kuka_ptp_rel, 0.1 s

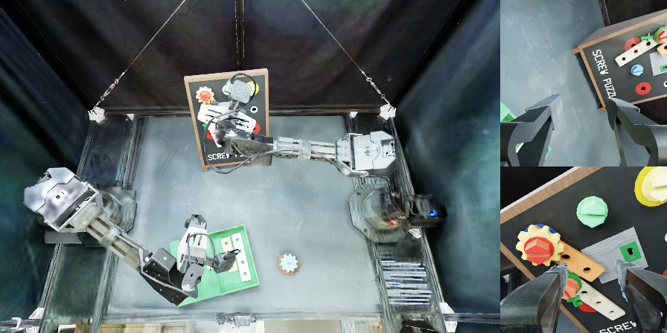R joints -7 26 -29 -60 78 108, 244 49 288, 87 13 -48, -8 -91 -40, 43. L joints -36 19 3 45 105 -21, -64 130 186, 84 0 -54, 51 -31 80, 40. Camera -286 -20 962, 44 -1 -90, -1 -100 0

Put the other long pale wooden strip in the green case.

R: PTP_REL {A1 -0.14, A2 0.35, A3 -0.25, A4 -0.01, A5 0.09, A6 0.09}
R: GRIP(43.2)
L: PTP_REL {A1 0.02, A2 -0.93, A3 1.63, A4 1.29, A5 0.35, A6 -3.76}
L: GRIP(41.4)
